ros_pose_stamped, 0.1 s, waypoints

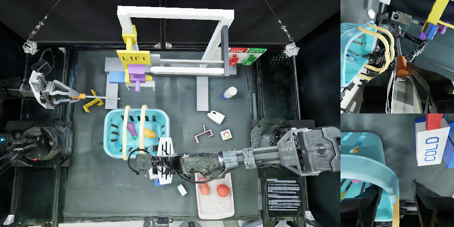R -56 33 120, 2 50 -86, -100 1 -2, 43. L 148 282 255, -3 -99 -16, 35 -16 92, 16. Camera 1 -1 899, 14 -3 -99, 0 -100 3
right_pose: {position: {x: -0.0555, y: 0.0329, z: 0.1196}, orientation: {x: -0.681, y: 0.684, z: 0.178, w: 0.191}}
right_gripper: {position: 0.0432}
left_pose: {position: {x: 0.1481, y: 0.2819, z: 0.2552}, orientation: {x: 0.753, y: 0.125, z: -0.124, w: 0.634}}
left_gripper: {position: 0.0161}

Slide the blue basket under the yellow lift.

right_pose: {position: {x: -0.0535, y: 0.0363, z: 0.1221}, orientation: {x: -0.680, y: 0.684, z: 0.182, w: 0.191}}
right_gripper: {position: 0.0443}
left_pose: {position: {x: 0.1653, y: 0.2920, z: 0.2355}, orientation: {x: 0.725, y: 0.132, z: -0.139, w: 0.662}}
left_gripper: {position: 0.0000}
